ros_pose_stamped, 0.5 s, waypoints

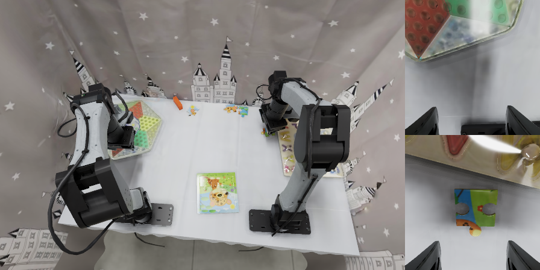R 350 -209 48, 2 0 -100, -96 -29 -2, 54. L 189 306 131, -2 0 -100, 0 -100 0, 55. Camera -120 20 827, 47 3 -88, 6 -100 0
right_pose: {position: {x: 0.3497, y: -0.2093, z: 0.0484}, orientation: {x: -0.802, y: 0.597, z: -0.010, w: 0.006}}
right_gripper: {position: 0.0540}
left_pose: {position: {x: 0.1888, y: 0.3055, z: 0.1312}, orientation: {x: 1.000, y: 0.001, z: -0.008, w: 0.002}}
left_gripper: {position: 0.0552}

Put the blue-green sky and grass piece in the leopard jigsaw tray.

right_pose: {position: {x: 0.3483, y: -0.2123, z: 0.0385}, orientation: {x: -0.797, y: 0.604, z: 0.000, w: -0.002}}
right_gripper: {position: 0.0550}
left_pose: {position: {x: 0.1882, y: 0.3051, z: 0.1316}, orientation: {x: 1.000, y: -0.001, z: -0.008, w: 0.003}}
left_gripper: {position: 0.0545}
